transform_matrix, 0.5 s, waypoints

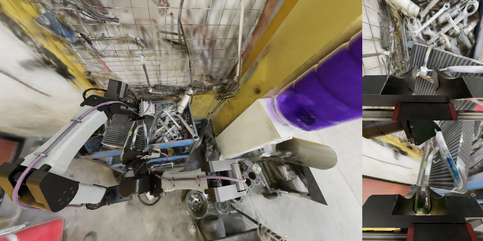R 185 174 167, 96 25 -13, 2 -52 -86, 23. L 369 102 171, 20 -60 -77, -95 7 -31, 43. Camera 50 -6 731, 40 -15 -90, -17 -98 8
right matrix: 0.282 0.017 0.959 0.185 -0.818 -0.518 0.250 0.174 0.501 -0.855 -0.132 0.167; gripper: 0.023
left matrix: -0.240 -0.949 0.203 0.369 -0.796 0.072 -0.601 0.102 0.556 -0.306 -0.773 0.171; gripper: 0.043

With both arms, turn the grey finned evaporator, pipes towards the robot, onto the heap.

right matrix: 0.271 0.019 0.962 0.183 -0.815 -0.528 0.240 0.170 0.513 -0.849 -0.128 0.164; gripper: 0.000
left matrix: -0.189 -0.962 0.197 0.358 -0.781 0.026 -0.624 0.130 0.595 -0.272 -0.756 0.214
